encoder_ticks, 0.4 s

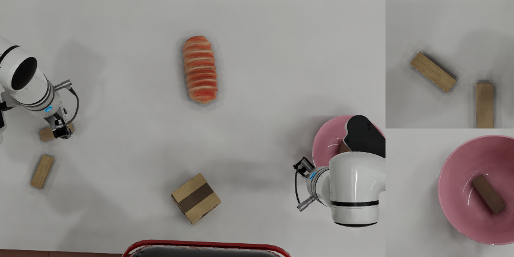R joints 50 81 -160 -114 42 73 143, 264 -196 98, 20 -5 -98, -72 -68 -11, 36. L joints -48 -83 139 60 -76 -66 -141, 364 276 71, 1 -1 -100, 94 35 0, 36. Camera 104 15 1061, 25 1 -97, 4 -100 0
2614,2965,229,748,2527,2879,3675,36,1497,1098,3632,2728,1185,1298,445,36

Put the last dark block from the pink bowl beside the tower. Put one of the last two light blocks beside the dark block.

2525,2823,157,722,2366,2748,3351,37,1491,1094,3627,2689,1174,1291,463,37
